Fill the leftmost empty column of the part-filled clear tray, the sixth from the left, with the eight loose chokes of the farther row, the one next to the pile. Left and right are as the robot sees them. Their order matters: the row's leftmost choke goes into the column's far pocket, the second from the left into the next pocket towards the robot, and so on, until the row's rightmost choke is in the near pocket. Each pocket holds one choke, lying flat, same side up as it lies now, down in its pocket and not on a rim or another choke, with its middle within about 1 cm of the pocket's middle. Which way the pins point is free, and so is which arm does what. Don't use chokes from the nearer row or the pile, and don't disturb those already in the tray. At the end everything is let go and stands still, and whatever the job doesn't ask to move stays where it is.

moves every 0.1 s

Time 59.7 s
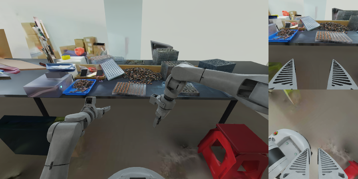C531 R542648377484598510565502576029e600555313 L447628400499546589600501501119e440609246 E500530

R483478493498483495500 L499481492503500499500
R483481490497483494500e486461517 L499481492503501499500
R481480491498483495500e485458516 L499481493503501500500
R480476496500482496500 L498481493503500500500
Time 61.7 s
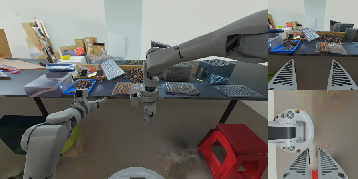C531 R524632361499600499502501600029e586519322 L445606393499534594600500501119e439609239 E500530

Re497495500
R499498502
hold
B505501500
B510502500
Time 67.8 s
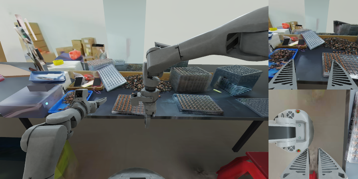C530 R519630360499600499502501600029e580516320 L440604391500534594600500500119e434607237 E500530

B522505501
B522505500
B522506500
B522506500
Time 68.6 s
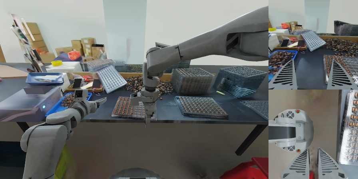C530 R520626363499600499502501600029e582513323 L441600395500534594600500500119e435604241 E500530

B522506500
B522506500
B522506500
B522506500
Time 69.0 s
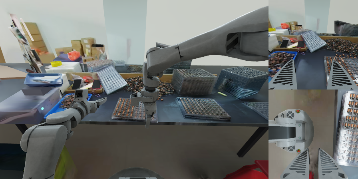C530 R518629364499600499502501600029e580515324 L439602395500534594600500500119e434606242 E500530

B522505500
B522505500
B522505500
B522506500
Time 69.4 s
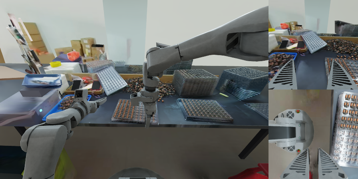C530 R518626361499600499501501600029e580512321 L439599391499534594600500501119e435603238 E500530

B522506500
B522506500
B522506500
B523506500
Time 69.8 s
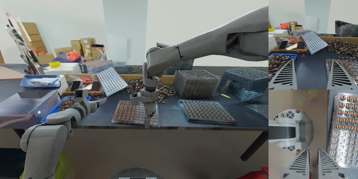C530 R519626365499600499501501600029e580513325 L440600396499534594600500501119e434604242 E500530

B523506500
B523506500
B522506500
B522506500
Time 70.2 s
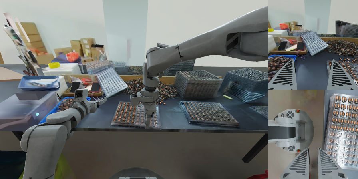C531 R524626363499600499501501600029e586512323 L445599394499534594600500501119e440603240 E500530

B522506500
B522505500
B522505500
B522505500
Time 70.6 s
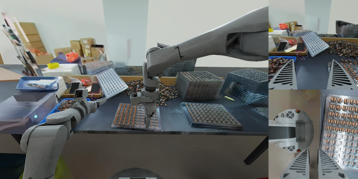C530 R519628363499600499502501600029e580514322 L440601394501534594600500499119e433605241 E500530

B522506500
B522506500
B522506500
B522506500
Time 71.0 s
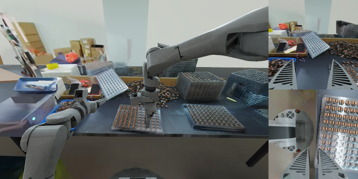C530 R521626363499600499501501600029e583512324 L442599393499534594600500501119e438603240 E500530

B522506500
B522506500
B522506500
B522506500
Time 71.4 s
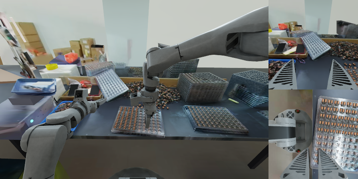C530 R516627362499600499503501600029e577513321 L438600394501534594600500499119e430604240 E500530

B522506500
B522506500
B522505500
B522505500
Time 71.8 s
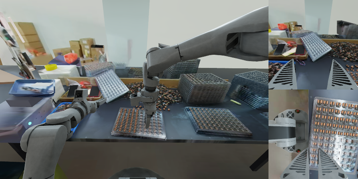C530 R520628364499600499503501600029e581515323 L442602397501534594600500499119e434606243 E500530

B522505500
B522506500
B522506500
B522506500
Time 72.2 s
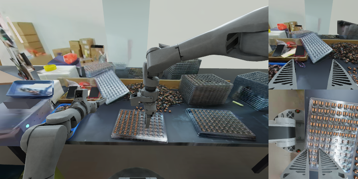C530 R515629365499600499503501600029e577515325 L437602397501534594600500499119e429606244 E500530

B522506500
B522506500
B522506500
B522506500
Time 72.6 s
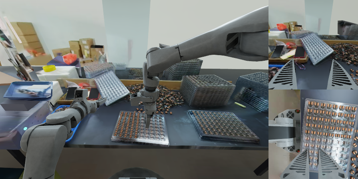C530 R519628363499600499502501600029e581514323 L440601395500534594600500500119e434605241 E500530

B522506500
B522506500
B522506500
B522506500
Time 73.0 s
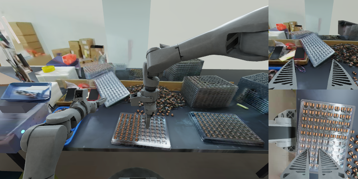C530 R521629363499600499501501600029e583515323 L442603394499534594600500501119e437606240 E500530

B522505500
B523505500
B523505500
B523506500
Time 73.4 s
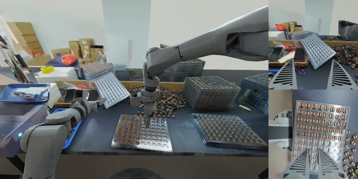C530 R519625363499600499501501600029e580512323 L440599394499534594600500501119e434603241 E500530

B522506500
B522506500
B522506500
B522506500
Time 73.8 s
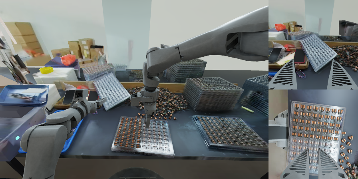C530 R516625366499600499501501600029e578511327 L437599397499534594600500501119e432602244 E500530

B522506500
B522506500
B522506500
B522506500
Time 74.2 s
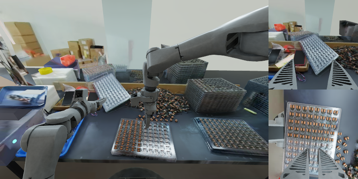C530 R519627361499600499501501600029e581514322 L440601393500534594600500500119e434605239 E500530

B522506500
B522505501
B522505501
B522505500
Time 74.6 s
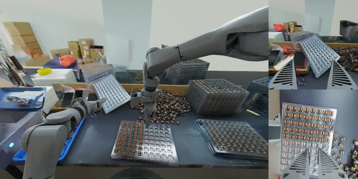C530 R515625367499600499502501600029e577512327 L436599398500534594600500500119e430603244 E500530

B522506500
B522506500
B522506500
B522506500
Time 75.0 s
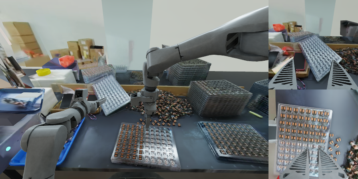C530 R521623360499600499502501600029e583509320 L442596392500534594600500500119e436600238 E500530

B522506500
B522506500
B522506500
B522506500
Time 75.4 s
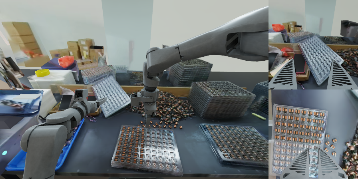C530 R520627363499600499502501600029e581513323 L441601395500534594600500500119e435605241 E500530

B522506500
B522506500
B522505500
B522505500
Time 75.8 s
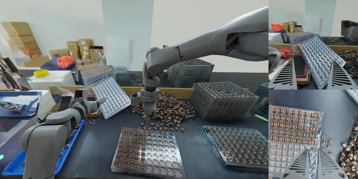C530 R516629366499600499502501600029e578516326 L437603398500534594600500500119e431607244 E500530

B522505500
B522506500
B522506500
B522506500
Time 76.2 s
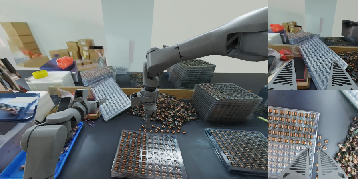C530 R520629362499600499501501600029e581515323 L440602393499534594600500501119e436606239 E500530

B522506500
B522506500
B522506500
B522506500
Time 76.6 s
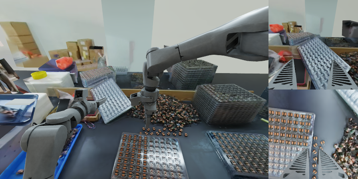C530 R518627363499600499502501600029e580514323 L439601395500534594600500500119e433605241 E500530

B522506500
B522506500
B522506500
B522505500
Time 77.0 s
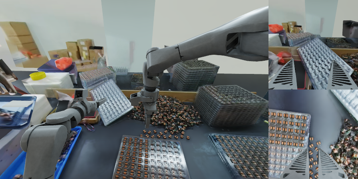C530 R518627362499600499503501600029e579513322 L439601395501534594600500499119e431604241 E500530

B522505500
B523505500
B523506500
B523506500
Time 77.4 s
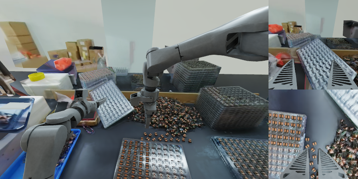C530 R519628364499600499503501600029e581514323 L441602396501534594600500499119e433605242 E500530

B522506500
B522506500
B517505500
B512504500
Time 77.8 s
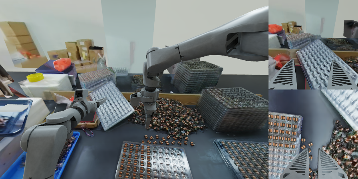C530 R519625364499600499502501600029e581512323 L440599396500534594600500500119e434603242 E500530

B508503500
B505502500
hold
hold
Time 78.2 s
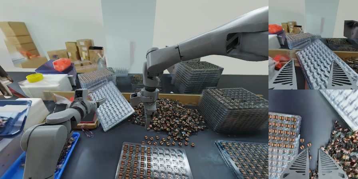C530 R519625364499600499502501600029e581512323 L441599395500534594600500500119e434603242 E500530

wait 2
R500503498500497500500
R501505496500494499500
R502513493500489499500
R501519492500486500500
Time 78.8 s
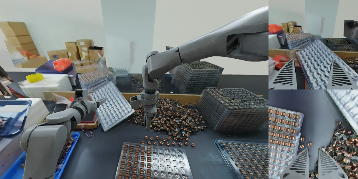C530 R520629362500600500491500600029e581512323 L441599395500534594600500500119e434603242 E500530

R501523490499486500500
R501523490499488500500
R501519491499490500500
R501516492499492500500
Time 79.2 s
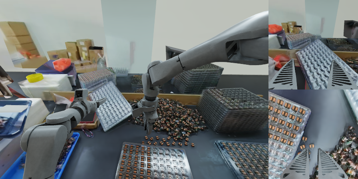C530 R520637360500600499475501597029e582514323 L441599395500534594600500500119e434603242 E500530

R500514494500494500500
R500512494500495500500
R500508496
R500507498
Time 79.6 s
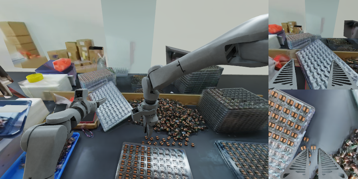C530 R520640358500600499470501595029e583515323 L441599395500534594600500500119e434603242 E500530

R501507499
R501508499
R500507499
R501507499
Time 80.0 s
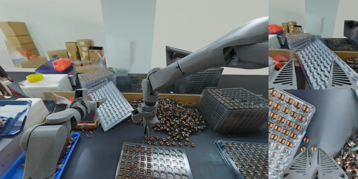C530 R520642358500600499470501595029e583517323 L441599395500534594600500500119e434603242 E500530

R501507500
R501506500
R500504500e502507500
R500502500
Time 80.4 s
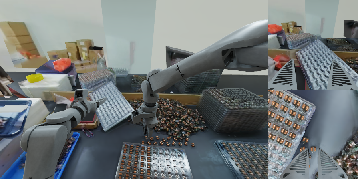C530 R520644358500600500470500595029e583518323 L441599395500534594600500500119e434603242 E500530

R501501498
hold
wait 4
R499501500
R499501500499499500500
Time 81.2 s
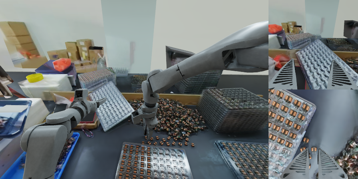C530 R521644358500600499470501595029e583519323 L441599395500534594600500500119e434603242 E500530

R500502501
R499504501
R500505499
R501506499
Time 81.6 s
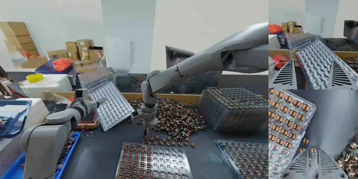C530 R520645358500600499469501595029e582520323 L441599395500534594600500500119e434603242 E500530

R501505500
R501505501
R501504501
R501503500
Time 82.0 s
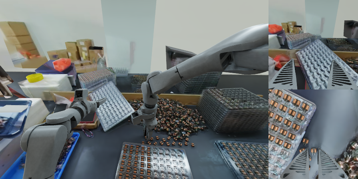C530 R520646358500600498469501595029e582521323 L441599395500534594600500500119e434603242 E500530

R501502500500499500486
R501502500500499500486
R501501500500500500494
hold
